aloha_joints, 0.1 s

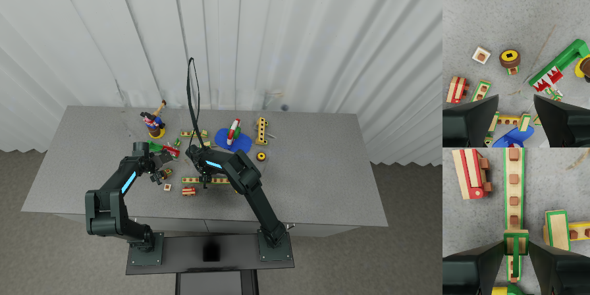R joints 42 129 86 -44 3 135, 307 24 70, 1 0 -100, 100 -5 1, 31. L joints 0 86 47 -28 7 64, 319 242 167, 32 -10 -94, 86 44 25, 48. Camera -93 -45 1137, 46 -1 -89, -3 -100 -1
[0.007, 1.506, 0.820, -0.497, 0.115, 1.123, 0.56, 0.733, 2.255, 1.505, -0.770, 0.055, 2.358, 0.36]

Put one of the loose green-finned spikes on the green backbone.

[0.105, 1.472, 0.876, -0.569, 0.051, 1.149, 0.58, 0.768, 2.359, 1.606, -0.800, 0.052, 2.411, 0.19]
